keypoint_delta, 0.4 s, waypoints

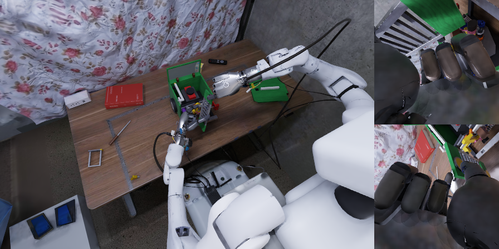R 120 646 537, -29 78 56, 96 21 20, 21, tips -61 -146 231, -60 -176 229, -25 -142 141, -5 -144 132, 11 -151 128. L 85 760 515, 95 3 32, -31 37 88, 77, tips -81 121 217, -86 216 220, -35 149 126, -22 154 116, -3 163 109. Camera 963, 0 86 51, 100 0 0

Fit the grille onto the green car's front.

R509497490492497499501501501t501499500i500501500l500500500 L512498507516474460487506533
